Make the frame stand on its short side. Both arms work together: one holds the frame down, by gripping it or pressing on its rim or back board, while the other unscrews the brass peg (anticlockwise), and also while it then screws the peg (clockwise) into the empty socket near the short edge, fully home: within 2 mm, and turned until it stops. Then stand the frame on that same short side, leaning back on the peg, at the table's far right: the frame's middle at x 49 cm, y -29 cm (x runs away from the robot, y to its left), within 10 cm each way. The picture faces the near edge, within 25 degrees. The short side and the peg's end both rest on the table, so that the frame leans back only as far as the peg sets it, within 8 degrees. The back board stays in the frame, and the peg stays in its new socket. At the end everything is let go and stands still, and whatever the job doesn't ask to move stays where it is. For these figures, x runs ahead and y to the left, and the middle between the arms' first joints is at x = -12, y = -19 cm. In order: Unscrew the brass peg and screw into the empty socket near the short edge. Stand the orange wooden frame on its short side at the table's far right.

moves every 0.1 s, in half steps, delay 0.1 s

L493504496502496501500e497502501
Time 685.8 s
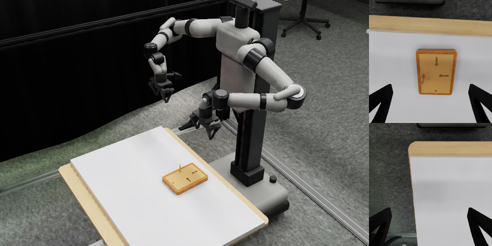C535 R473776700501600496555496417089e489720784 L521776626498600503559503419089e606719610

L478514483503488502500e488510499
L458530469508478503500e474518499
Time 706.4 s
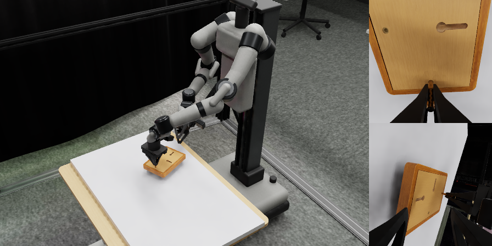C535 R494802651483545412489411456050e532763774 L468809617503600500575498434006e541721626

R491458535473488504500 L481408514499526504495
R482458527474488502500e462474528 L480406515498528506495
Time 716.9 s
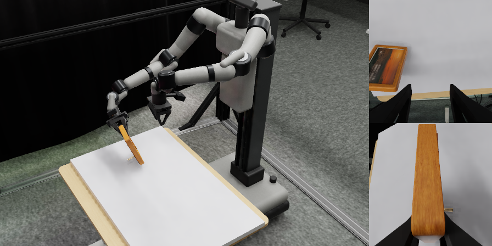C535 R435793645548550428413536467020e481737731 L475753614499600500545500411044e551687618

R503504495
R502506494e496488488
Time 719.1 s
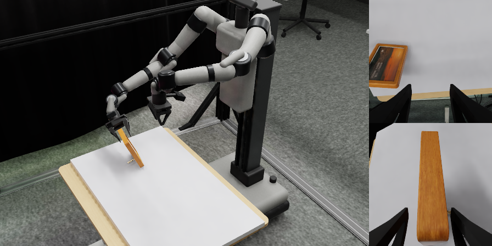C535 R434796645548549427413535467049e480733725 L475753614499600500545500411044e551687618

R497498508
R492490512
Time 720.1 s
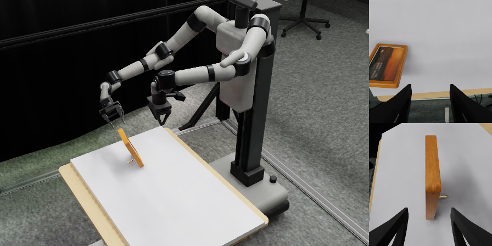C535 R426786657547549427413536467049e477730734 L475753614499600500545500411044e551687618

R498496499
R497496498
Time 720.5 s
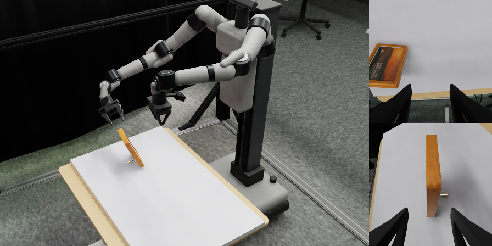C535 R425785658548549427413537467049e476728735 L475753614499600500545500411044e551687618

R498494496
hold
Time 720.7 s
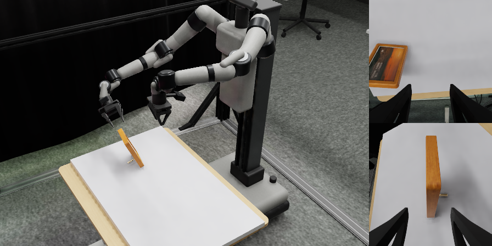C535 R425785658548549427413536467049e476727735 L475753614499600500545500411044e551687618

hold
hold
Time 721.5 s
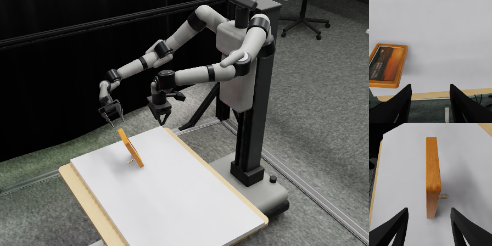C535 R425784657548549427413536467050e476727734 L475753614499600500545500411044e551687618

hold
hold
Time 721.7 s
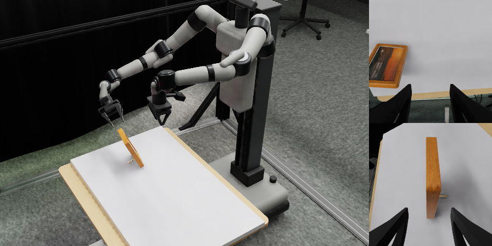C535 R425784657548549427413536467050e476727734 L475753614499600500545500411044e551687618

hold
hold
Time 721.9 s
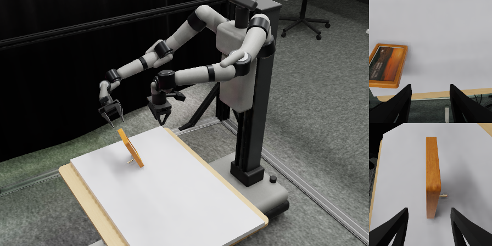C535 R425784657548549427413536467050e476727734 L475753614499600500545500411044e551687618

hold
hold
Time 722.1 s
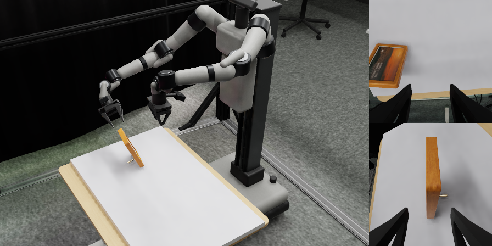C535 R425784657548549427413536467050e476727734 L475753614499600500545500411044e551687618

done
